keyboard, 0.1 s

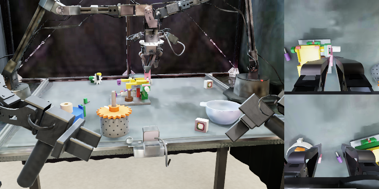R 63 234 1227, -6 100 0, -12 -1 -99, 41. L 18 226 1032, 1 100 0, 14 -1 -99, 3. Camera 369, 0 30 95, 100 0 0

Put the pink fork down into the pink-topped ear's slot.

R> a14 f3 w1 k1 q3 l1 L> x3
